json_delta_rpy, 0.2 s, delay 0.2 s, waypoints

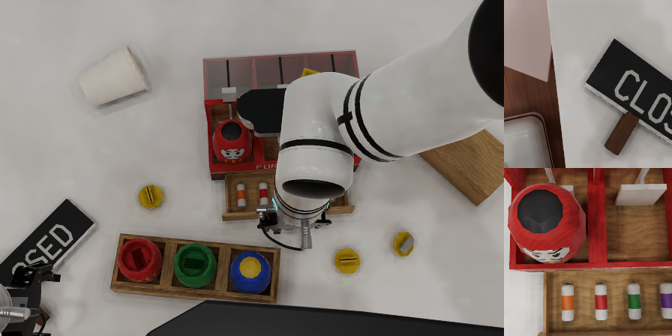R 300 -47 38, 9 -1 -100, -2 -100 1, 30. L 215 262 66, 14 -8 -99, 97 -18 15, 63. Camera 105 21 764, 36 -3 -93, -8 -100 0

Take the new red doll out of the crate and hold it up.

{"right": {"position": {"x": 2.3, "y": 1.2, "z": 43.7}, "rotation": {"roll": 0.5, "pitch": -0.2, "yaw": 0.1}, "grip": 0.47}, "left": {"position": {"x": 1.4, "y": -4.9, "z": 5.1}, "rotation": {"roll": -14.2, "pitch": 10.0, "yaw": 40.4}, "grip": 1.00}}
